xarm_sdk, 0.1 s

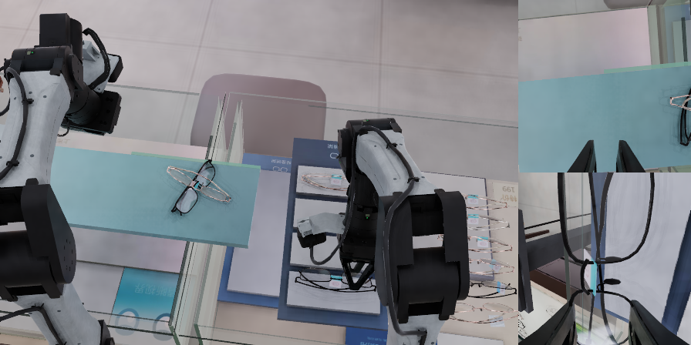R 241 -134 81, -54 -5 -84, 83 13 -54, 36. L 375 327 188, 37 0 -93, 0 -100 0, 16. Camera -155 -65 976, 52 12 -84, 22 -98 0
right.set_servo_cartesian([240.7, -134.1, 80.8, -147.0, -2.1, 97.9])
right.set_gripper_position(308)
left.set_servo_cartesian([374.5, 326.7, 188.2, -179.9, -21.5, 0.0])
left.set_gripper_position(138)

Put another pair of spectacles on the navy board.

right.set_servo_cartesian([237.9, -133.5, 67.0, -147.7, -2.0, 98.0])
right.set_gripper_position(260)
left.set_gripper_position(140)
